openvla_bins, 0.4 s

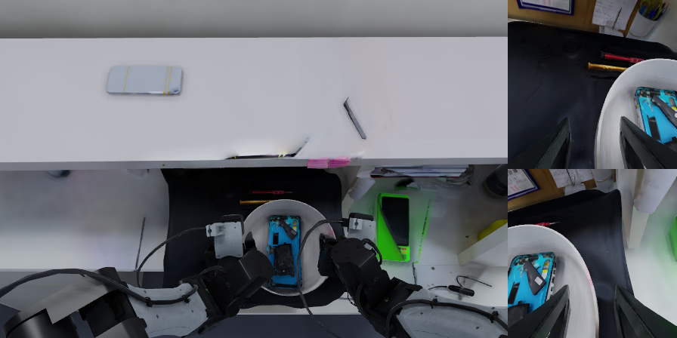R 167 151 852, -17 -36 92, 96 14 23, 42. L -32 147 851, 10 -44 89, 98 -10 -16, 45. Camera 856, 3 -49 -87

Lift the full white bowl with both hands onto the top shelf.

128 128 128 128 128 127 0 128 128 128 128 129 128 1
